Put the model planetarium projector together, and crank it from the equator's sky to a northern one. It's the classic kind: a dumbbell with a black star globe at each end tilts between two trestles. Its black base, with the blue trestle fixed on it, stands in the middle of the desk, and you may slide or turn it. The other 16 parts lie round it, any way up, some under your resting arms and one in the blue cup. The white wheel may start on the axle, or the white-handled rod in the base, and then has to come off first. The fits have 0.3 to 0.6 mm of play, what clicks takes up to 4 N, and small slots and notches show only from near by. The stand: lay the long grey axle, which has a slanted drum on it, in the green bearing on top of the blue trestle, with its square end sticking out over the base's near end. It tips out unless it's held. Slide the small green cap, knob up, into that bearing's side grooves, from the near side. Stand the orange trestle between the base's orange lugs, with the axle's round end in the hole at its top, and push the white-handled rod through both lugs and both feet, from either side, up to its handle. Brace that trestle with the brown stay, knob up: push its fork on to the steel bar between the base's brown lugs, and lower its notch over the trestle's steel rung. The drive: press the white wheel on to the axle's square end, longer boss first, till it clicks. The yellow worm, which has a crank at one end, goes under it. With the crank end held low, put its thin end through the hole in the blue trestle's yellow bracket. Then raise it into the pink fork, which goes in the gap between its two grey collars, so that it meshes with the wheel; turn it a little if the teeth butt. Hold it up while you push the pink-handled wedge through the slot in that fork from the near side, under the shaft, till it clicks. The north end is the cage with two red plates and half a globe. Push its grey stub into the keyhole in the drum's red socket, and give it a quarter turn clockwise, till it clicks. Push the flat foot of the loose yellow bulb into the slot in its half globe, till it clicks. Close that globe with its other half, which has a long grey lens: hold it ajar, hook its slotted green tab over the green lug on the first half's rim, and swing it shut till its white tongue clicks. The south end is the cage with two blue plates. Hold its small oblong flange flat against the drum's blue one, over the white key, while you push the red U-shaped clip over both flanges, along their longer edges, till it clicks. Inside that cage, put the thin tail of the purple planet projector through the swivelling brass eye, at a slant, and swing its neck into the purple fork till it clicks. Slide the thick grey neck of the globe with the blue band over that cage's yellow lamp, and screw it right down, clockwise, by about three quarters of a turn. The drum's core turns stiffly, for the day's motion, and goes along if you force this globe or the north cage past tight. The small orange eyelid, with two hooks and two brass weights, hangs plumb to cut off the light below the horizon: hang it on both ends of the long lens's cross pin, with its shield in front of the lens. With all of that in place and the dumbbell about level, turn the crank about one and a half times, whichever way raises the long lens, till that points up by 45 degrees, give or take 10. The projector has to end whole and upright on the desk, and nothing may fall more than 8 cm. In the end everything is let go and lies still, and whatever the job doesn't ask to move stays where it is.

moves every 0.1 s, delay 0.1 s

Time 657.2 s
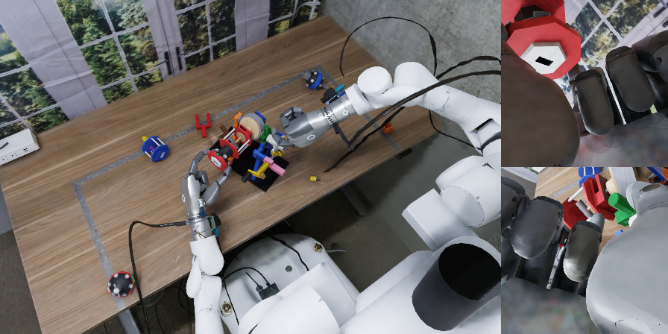C561 R520707401433538564567493574030e649681374 L477727383563500577423489563065e484720247

L500501500500500500517
hold
hold
hold
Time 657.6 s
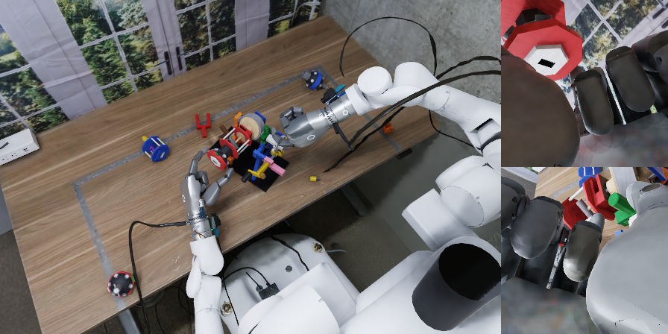C561 R520707401433538564567493574030e649681373 L477728383564500577423489563080e484720247

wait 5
R507498503497503501500 L496499496
R515496505493505502500 L493499492
R522496508489510503500 L489498487
R525497509486513504500 L487496483
R524499508486513504500 L488483485
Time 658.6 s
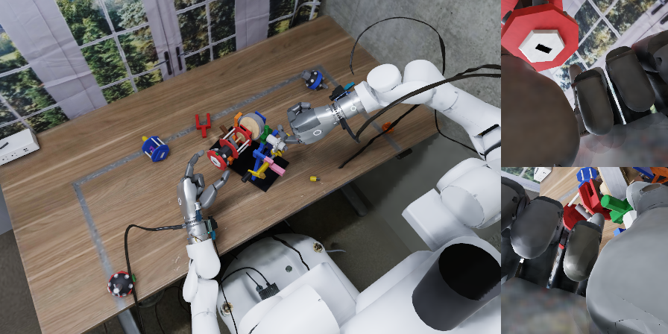C561 R527705402439544566575507565030e652684368 L473727379563499577423489563080e482719243

R523501507487512503500 L492471488
R516501505491508502500e511497488 L497475492
R515502505491508502500e513494488 L500475495
R518503505489511502500 L501470498
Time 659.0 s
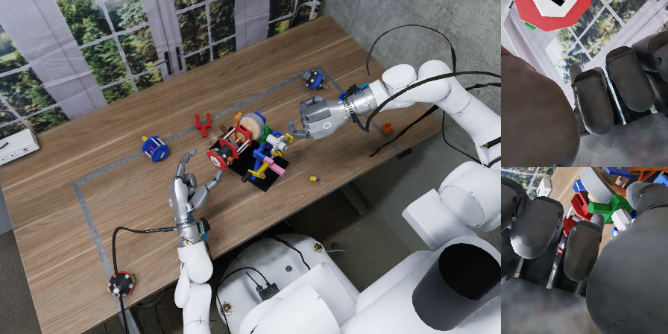C561 R534705404446552566583519553030e655688361 L470717376563500578423489563080e479715237

R514503503491508502500 L501473499
R514503503490508502500 L502474499
R517505503487511503500e512498483 L502473499
R520507503486513503500e515497479 L502472499
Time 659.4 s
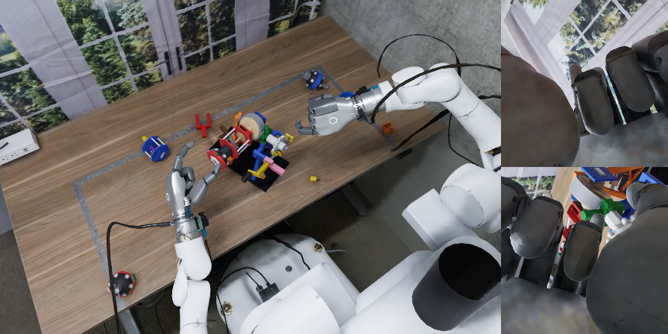C561 R539706404452561564588530537030e658690355 L470706376563500578423489563080e478712233

R521508503485513503500 L502479499e501497493
R519508502485513504500 L501490499e503500496
R518508503485514503500 L500496499
R517509502485513503500e509501479
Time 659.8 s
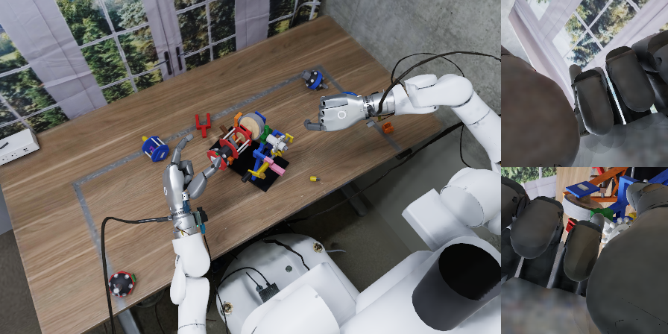C561 R547709405461572558591540513030e662691347 L470700376563500577423489563080e477711231

R517510502485513504500
R517512500485513503500
R516513499485513503500
R514513499485513504500
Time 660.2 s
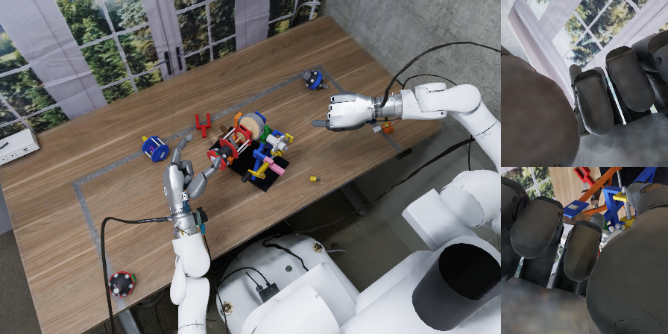C561 R553713405466581548588545487030e664693338 L470700376563500577423489563080e478711231

R514514499485513504500
R513514498485513503500
R513515497485513503500
R511516495485512503500
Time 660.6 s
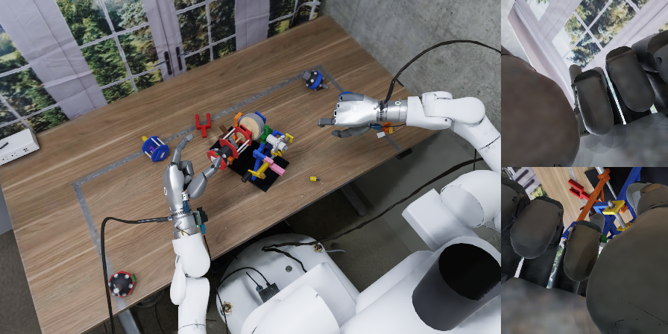C561 R557718404469587538582545464030e665694330 L470700375563500577423489563080e478711231

R510517495485512503500
R509518494485513504500
R508519493485513504500
R507520492485512503500
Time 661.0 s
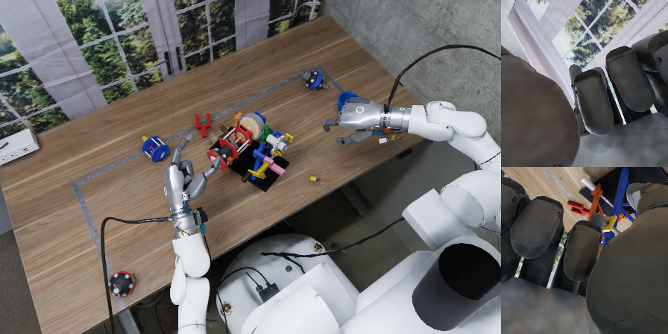C561 R562724403470592525571539441030e665696321 L470700375563500577423489563080e478711231

R506520492485512504500
R506520491484512504500
R505522491484512504500
R504522491485512504500
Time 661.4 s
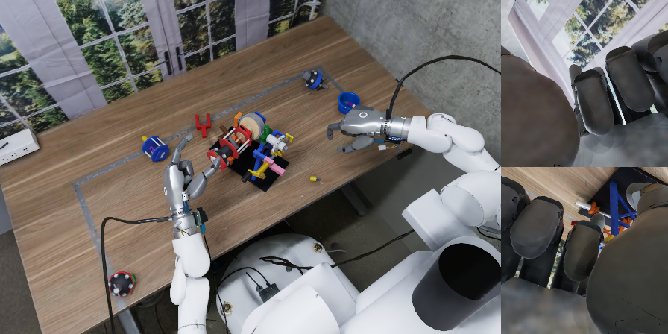C561 R565733401467594509555526420030e663698311 L470700375563500577423489563080e478711231

R504523490485512503500
R503524489485512503500
R501524489485512504500
R500525488484512504500
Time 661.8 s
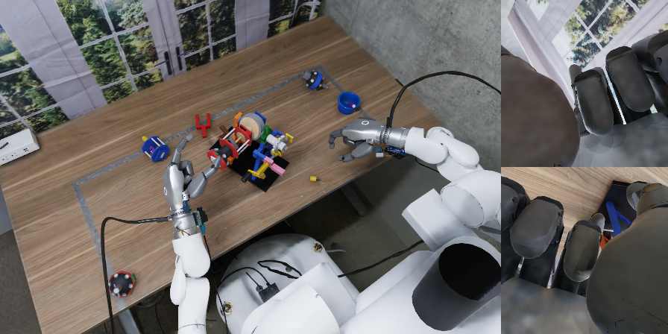C561 R566741398463593497540513409030e661700305 L470700375563500577423489563080e478711231

R500525488484512504500
R499527487485512504500
R499526487486512504500
R499518491490507502500
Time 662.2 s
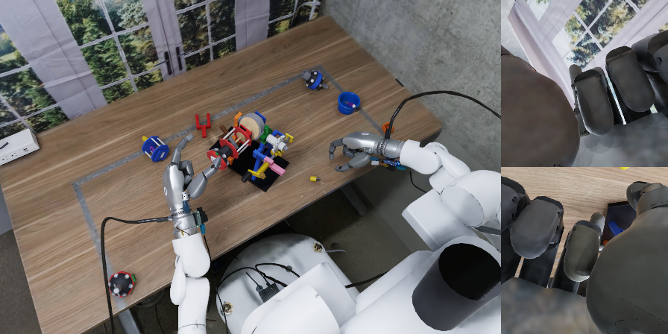C561 R566751394456589485523495403030e657703298 L470700375563500577423489563080e478711231

R499515493493505501500
R498514494494506502500
R498514493493505502500
R499512494494504501500
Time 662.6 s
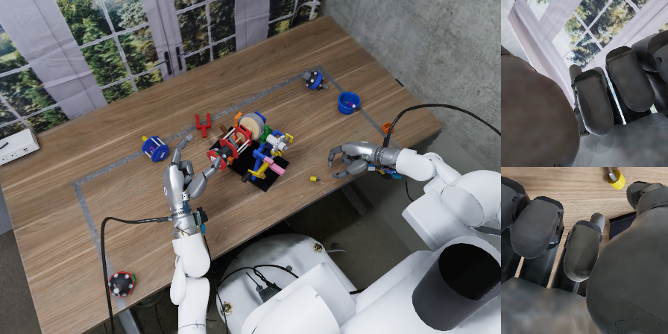C561 R566757391452585480515485402030e654704294 L470700375563500577423489563080e478711231

R499507497497502500500
R498505498498502501500
R499506498498502501500
R499508497497502500500
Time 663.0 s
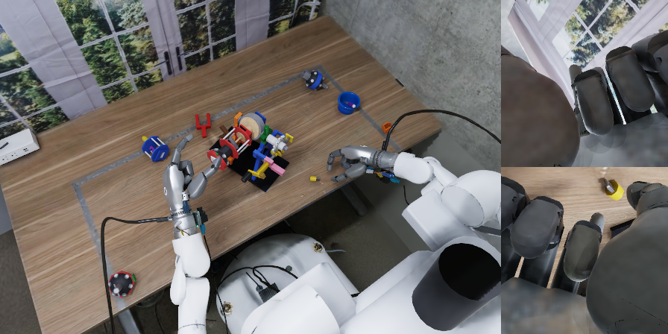C561 R565760390450584478511481403030e652705293 L470700375563500577423489563080e478711231

R498508497497502500500
R497507497498502501500
R498505498
R500503499
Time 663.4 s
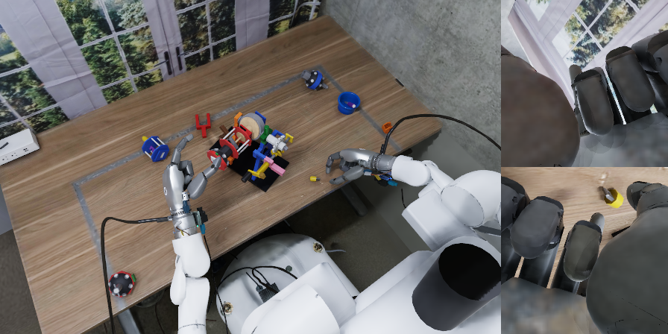C561 R565762389449583476509478403030e651705292 L470700375563500577423489563080e478711231

hold
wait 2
R498493506
R495485513
R491473525500500500505
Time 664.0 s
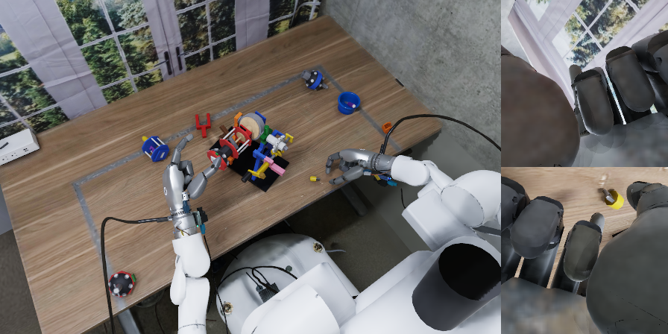C561 R564762390449583476509477403030e650706294 L470700375563500577423489563080e478711231

R489466532501500500505
R488462535
R488462534
R487463534
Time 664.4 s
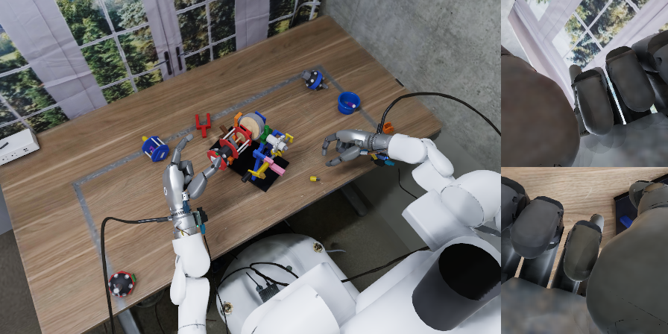C561 R561750401449583475509476403034e649711305 L470700375563500577423489563080e478711231

R487462535
R487463534
R487463535
R486464534503503500500
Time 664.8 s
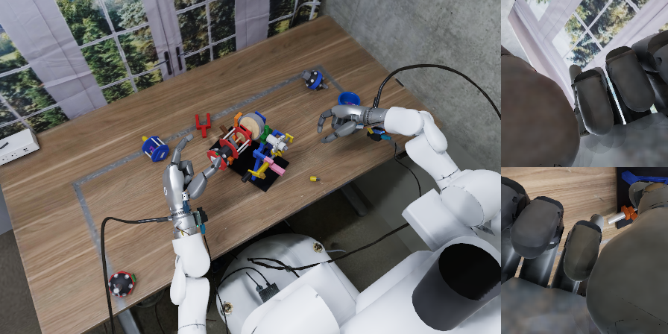C561 R556734416449583476508477403034e645715324 L470700375563500577423489563080e478711231

R485465533505505500500
R484474524509508500500
R485482517512511499500
R490504494510509499500
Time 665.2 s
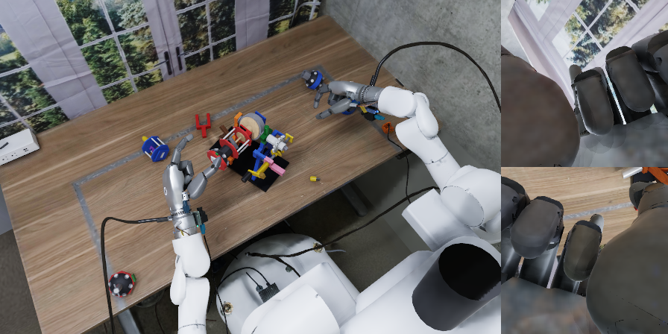C561 R552724427449585490497487401034e642716333 L470700375563500577423489563080e478711231

R494521479509508500500
R498524478504505499500
R500524476
R503524477501501500500
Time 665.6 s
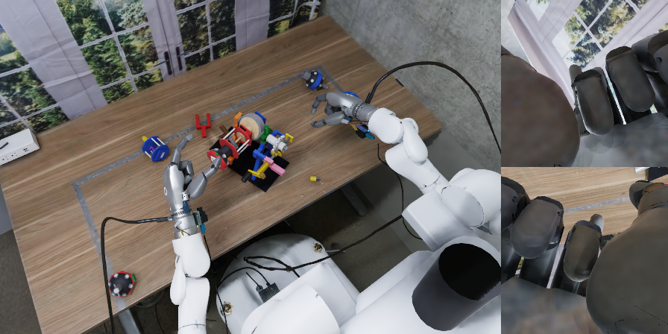C561 R550730423449586505487498401034e642717321 L470700375563500577423489563080e478711231

R504526477500501500500
R504526476
R505527476
R504526477
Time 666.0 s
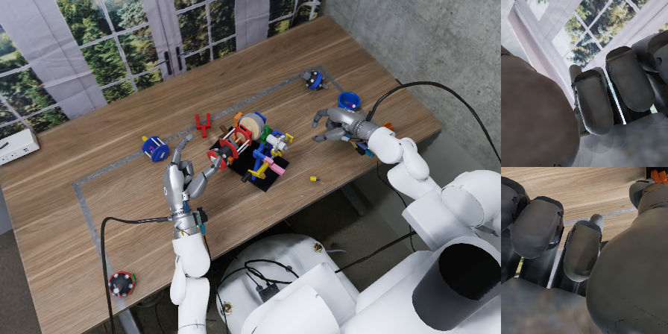C561 R551739415449586507486500401034e644715309 L470700375563500577423489563080e478711231

R505526477
R505527476
R505527478
R506527477
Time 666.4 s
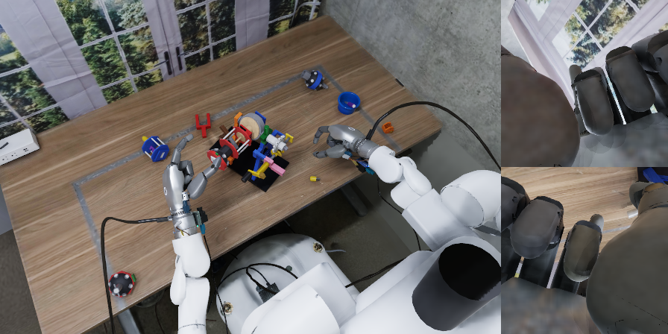C561 R553749406449586507486500401034e646711299 L470700375563500577423489563080e478711231

R506528476
R505527477
R505525478
R505523480
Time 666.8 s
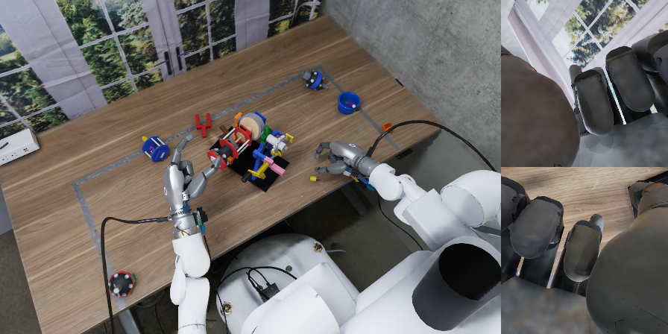C561 R555758398449586507486499401034e648707292 L470700375563500577423489563080e478711231

R504519484
R500516490
R498515493
R498511495e495502495
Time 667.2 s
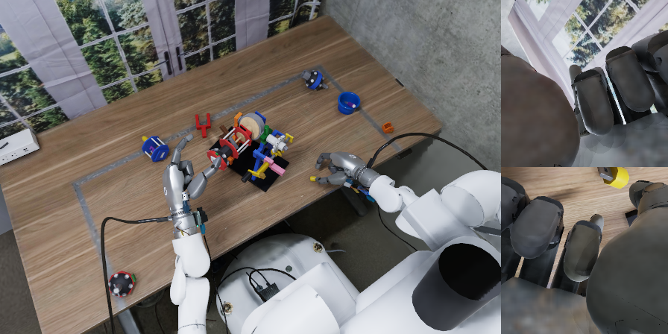C561 R555766392449586506486499401034e648705288 L470700375563500577423489563080e478711231

R496508498e493504498
R494508501
R495507500
R496505500
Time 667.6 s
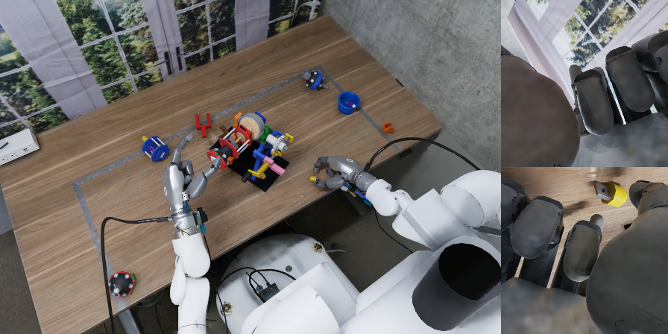C561 R554769392449586506486499401034e646707288 L470700375563500577423489563080e478711231

R496505500
R495506501
R496505500
R497503500500500500489
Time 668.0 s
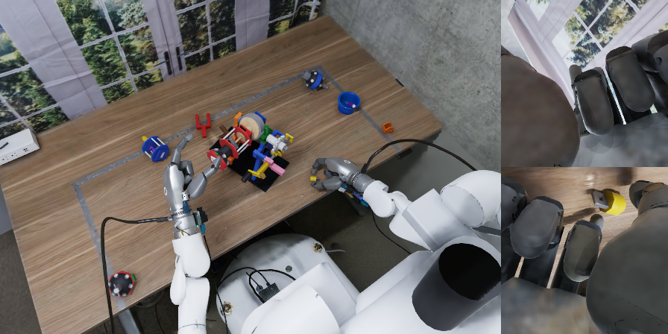C561 R553771392449586506486499401034e645708289 L470700375563500577423489563080e478711231

R499501500500500500489
hold
hold
hold
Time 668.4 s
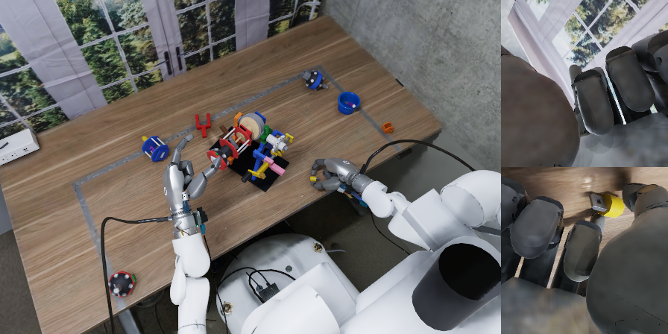C561 R552772392449586506486499401025e645708289 L470700375563500577423489563080e478711231

hold
R500502500500500500491
R500504500500500500491
R500503500500500500482
R500501500500500500485
R500501499500500500488
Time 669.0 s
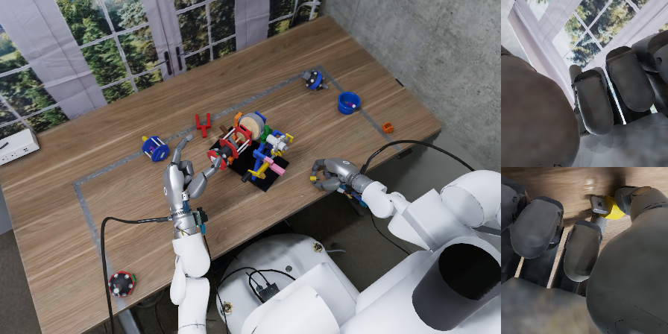C561 R552772392449586506486499401014e645708289 L470700375563500577423489563080e478711231

R500501499500500500488
R499501499500500500488
hold
hold
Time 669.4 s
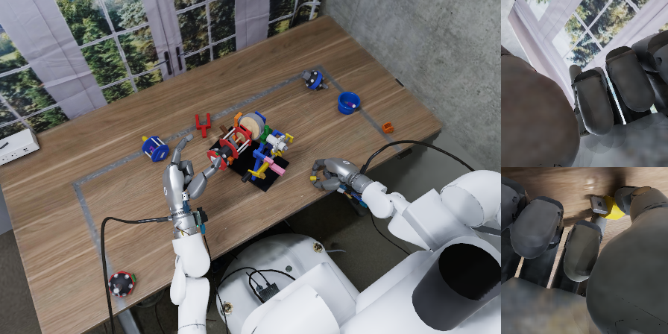C561 R552772393449586507486500401014e645708289 L470700375563500577423489563080e477711231

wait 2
R500495499 L502497503502502502492
R500488499 L504494505503503504492
R501475502 L506490509506504507489
R501467505499500501490 L508488511508506509493
